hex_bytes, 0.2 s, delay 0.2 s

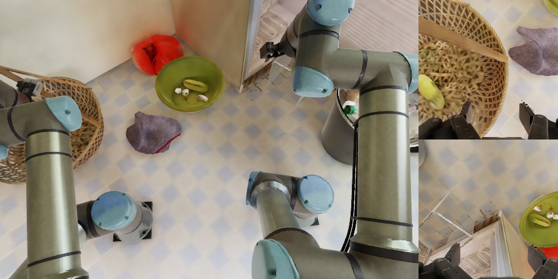R 206 566 570, -3 88 47, -100 1 -8, 87. L -493 678 397, 1 98 22, 98 3 -19, 65. Camera 991, -2 89 46, 100 2 0

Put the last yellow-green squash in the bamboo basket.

800800800800800800005D417E78D977E7ADC25427
